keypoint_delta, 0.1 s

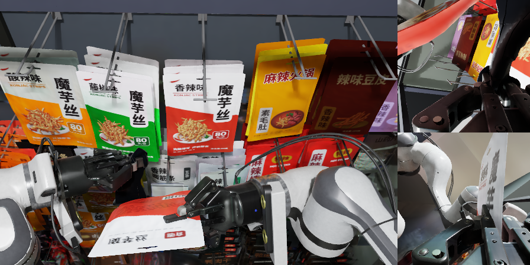R -37 587 304, -92 -16 -35, -9 -79 60, 8. L -108 622 460, 89 18 42, -46 33 83, 10. Camera 1326, 1 76 65, 100 -2 0

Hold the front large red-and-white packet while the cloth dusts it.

R500501498499495505500503501 L501499503507495489497501505
